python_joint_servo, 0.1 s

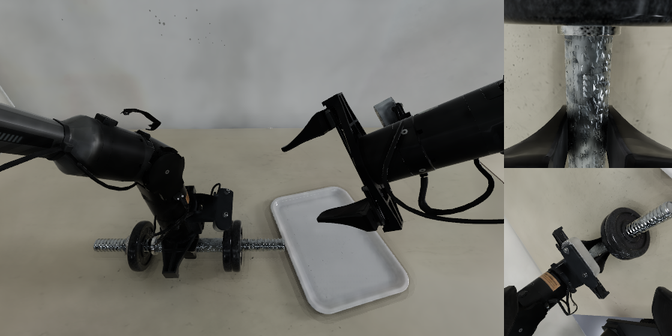R joints 17 71 -46 56 49 26, 249 -91 238, 27 70 -66, -56 -45 -70, 99. L joints -36 106 -56 0 39 54, 268 104 45, 6 -4 -100, -100 1 -6, 24. Camera 16 -12 471, 74 0 -67, -1 -100 -1
right.servo_j([0.292, 1.247, -0.802, 0.979, 0.850, 0.462])
right.gripper.move(0.099)
left.servo_j([-0.637, 1.857, -0.985, -0.008, 0.677, 0.945])
left.gripper.move(0.024)

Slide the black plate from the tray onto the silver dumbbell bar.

right.gripper.move(0.100)
left.servo_j([-0.644, 1.865, -0.953, 0.059, 0.636, 0.939])
left.gripper.move(0.000)
